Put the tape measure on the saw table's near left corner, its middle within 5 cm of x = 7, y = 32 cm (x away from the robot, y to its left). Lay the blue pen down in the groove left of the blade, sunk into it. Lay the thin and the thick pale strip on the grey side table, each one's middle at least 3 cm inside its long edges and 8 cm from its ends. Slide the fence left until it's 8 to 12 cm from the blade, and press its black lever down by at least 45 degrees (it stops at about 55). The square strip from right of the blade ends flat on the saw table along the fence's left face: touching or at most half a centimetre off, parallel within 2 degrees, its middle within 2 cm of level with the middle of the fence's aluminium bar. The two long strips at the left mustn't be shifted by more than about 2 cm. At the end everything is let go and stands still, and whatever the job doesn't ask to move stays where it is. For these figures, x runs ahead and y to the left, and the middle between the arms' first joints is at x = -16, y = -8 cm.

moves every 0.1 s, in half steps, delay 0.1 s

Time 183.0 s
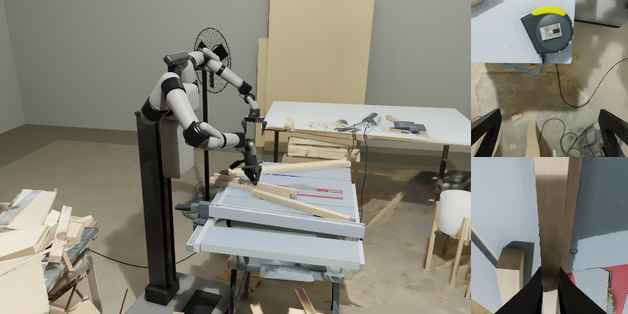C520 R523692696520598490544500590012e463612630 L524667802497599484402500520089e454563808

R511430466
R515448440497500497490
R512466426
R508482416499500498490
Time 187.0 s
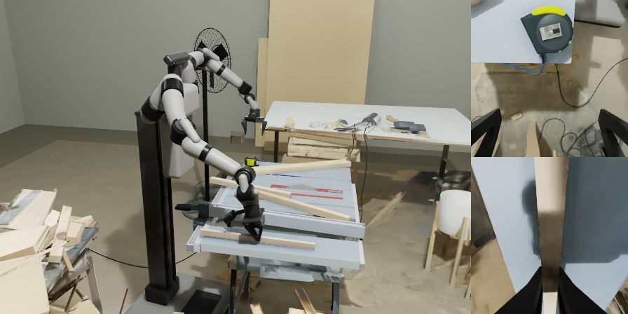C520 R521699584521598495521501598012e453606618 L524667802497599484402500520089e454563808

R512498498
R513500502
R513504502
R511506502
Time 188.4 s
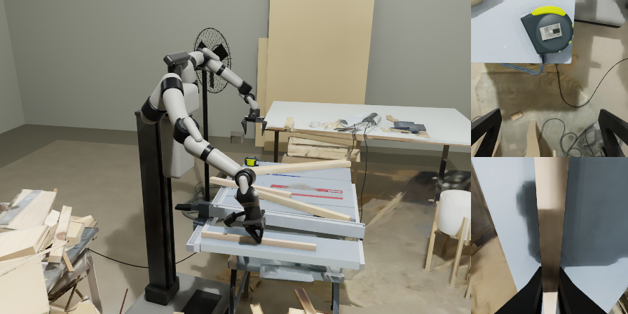C520 R522700583522597494522501598013e455606620 L524667802497599484402500520089e454563808

R506504504502500499517
R511494500
R511492500
R508492499
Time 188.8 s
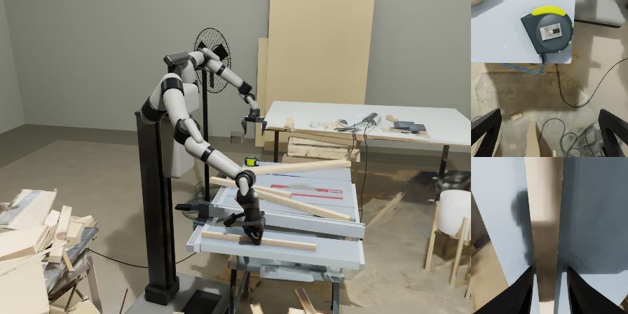C520 R522701584521598495521501598030e456607620 L524667802497599484402500520089e454563808

R508494497
R506470498
R504448501
R501430502497500499529
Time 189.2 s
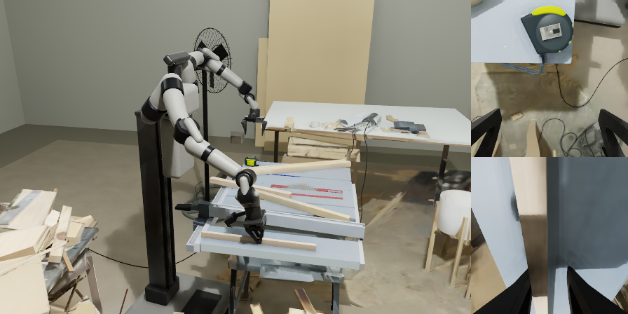C520 R523699586522597497521498598030e455605620 L524667802497599484402500520089e454563808

R493426498496502499529
R487440522497504503517
R486450539497506503500
R490464555
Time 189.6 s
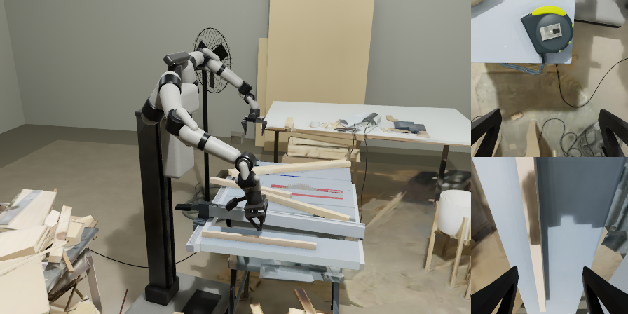C520 R524686590523597496522499597058e448596616 L524667802497599484402500520089e454563808

R488470555498504501500
R486480556499506503500
R489484557498508501500
R492488560498506501500
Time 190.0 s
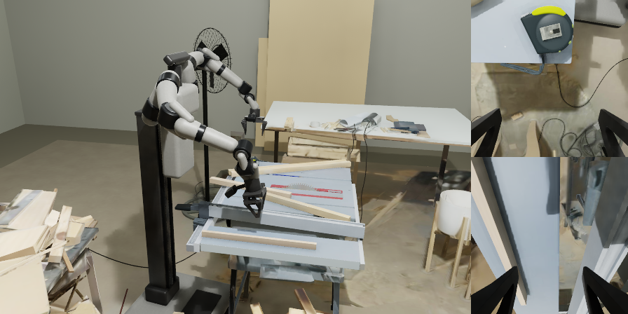C520 R523681604522597496525498597058e443590615 L524667802497599484402500520089e454563808

R489492563
R490494561496504501500
R491496565
R494498566498506501500
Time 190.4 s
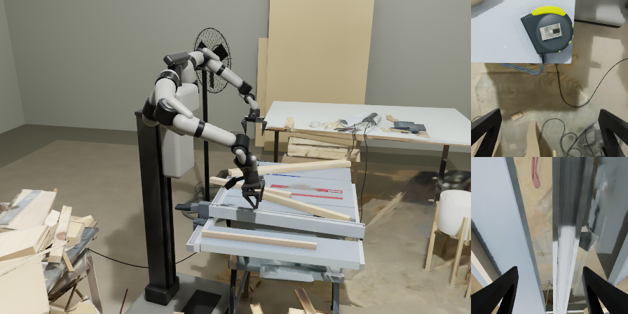C520 R522680618522597495528499596058e440587614 L524667802497599484402500520089e454563808

R493500564498506501500
R491500563498506501500
R491502565
R493502568501504502500
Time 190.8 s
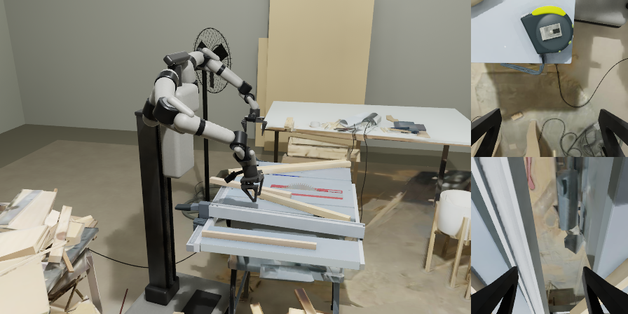C520 R521680632522597493531499595058e440586615 L524667802497599484402500520089e454563808

R493504568499504503500
R492504573498504501500
R493504575500504500500
R491506571
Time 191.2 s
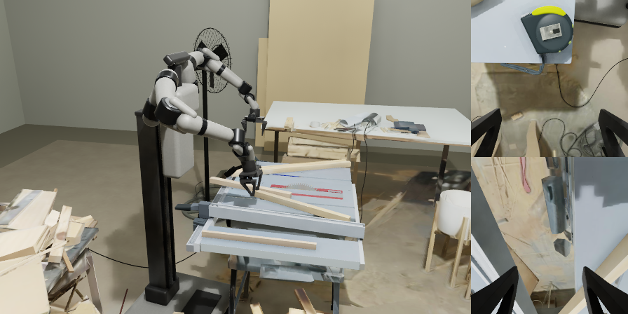C520 R520680646522597492535500594058e442587615 L524667802497599484402500520089e454563808

R493508570501504502500
R490510574
R489512576499504503500
R489512576
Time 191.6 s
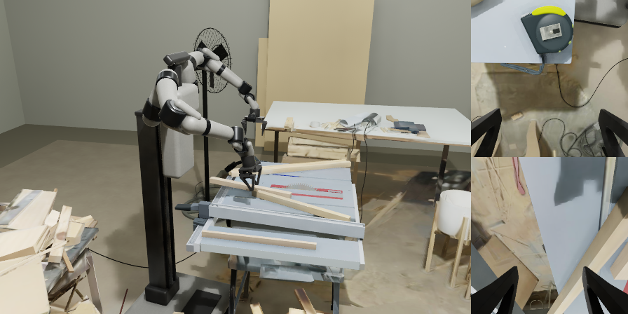C520 R520680660522597491538500593058e445590617 L524667802497599484402500520089e454563808

R490512578501504502500
R489512576
R487514577501504504500
R487514577
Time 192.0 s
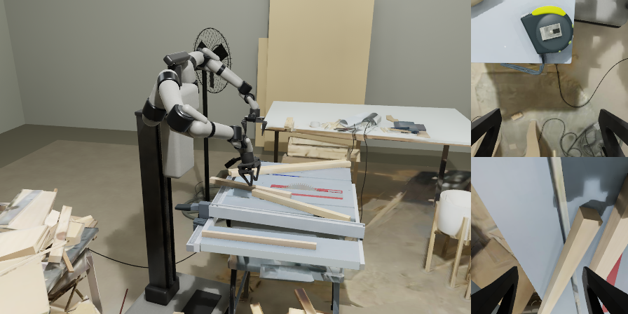C520 R519682675522597491541500591058e451595619 L524667802497599484402500520089e454563808

R489512576501502502500
R490510548
R493508539499502503500
R495508534
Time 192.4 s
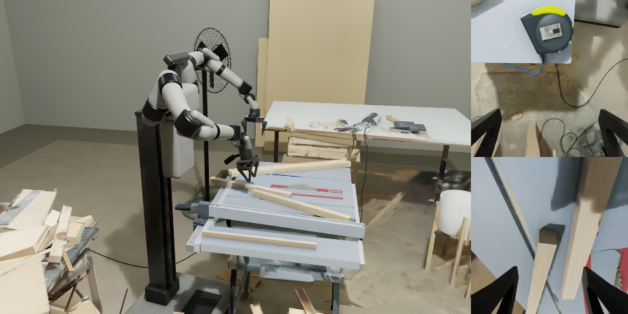C520 R518683688521597491543499590058e457600623 L524667802497599484402500520089e454563808

R494510543
R493510528
R498508518497502499500
R498508513
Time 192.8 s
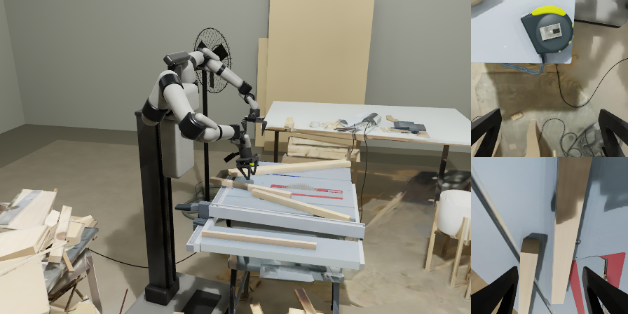C520 R517684695521597491544499590058e461604626 L524667802497599484402500520089e454563808

R495508517
R496508512
R496508508
R496508508
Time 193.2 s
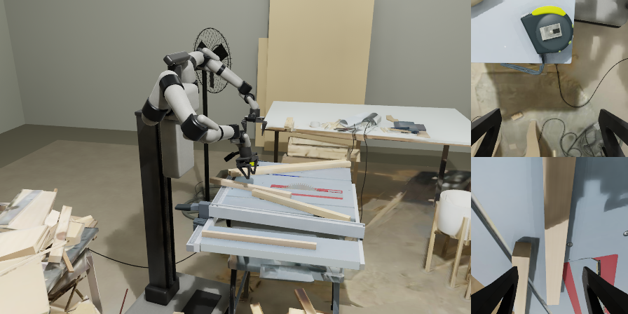C520 R517684698521597491544499590058e462605628 L524667802497599484402500520089e454563808

R496506508
R498506507498502501500
R498506505
R496508499
